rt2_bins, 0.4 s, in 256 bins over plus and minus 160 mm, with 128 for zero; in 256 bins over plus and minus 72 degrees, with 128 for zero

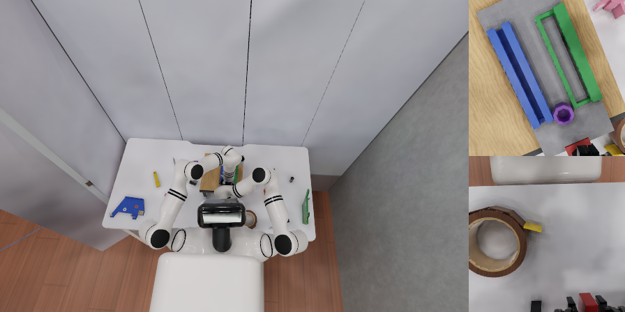R 267 16 113, 24 1 -97, 0 100 1, 27. L 319 10 183, -12 5 -99, -39 -92 0, 6. Camera -178 -48 1465, 48 2 -88, 6 -100 0

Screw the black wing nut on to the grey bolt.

0 126 128 137 128 128 128 127 128 128 128 128 128 128 255
